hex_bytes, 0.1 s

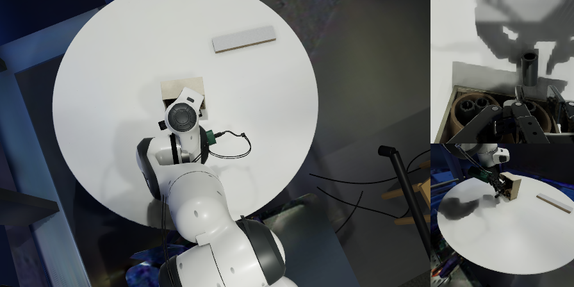R -114 1169 388, -11 95 30, -94 0 -35, 30. Camera 1212, 0 97 25, 100 0 0

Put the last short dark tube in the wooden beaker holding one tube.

82C7F97F17F57EB806AA6
